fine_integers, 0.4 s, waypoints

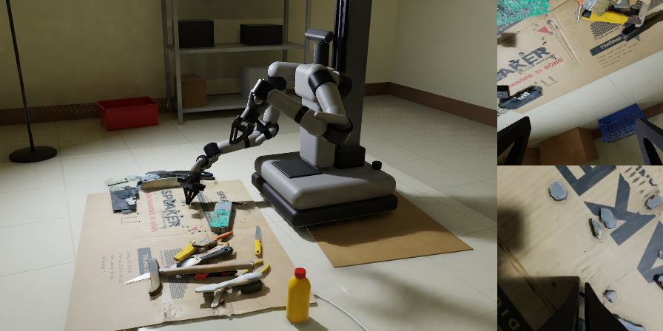R 522 -155 23, 37 34 -87, 71 -70 3, 4. L 408 147 377, 57 -2 -82, 44 85 29, 89. Camera 925 1694 879, -33 -88 -34, -94 35 0
52248,-15456,2340,-26522,-11139,-7231,438,40774,14665,37706,6963,24497,1947,8901

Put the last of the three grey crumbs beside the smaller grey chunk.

52272,-15950,2283,-26376,-11038,-7192,0,40774,14665,37706,6962,24497,1947,8901
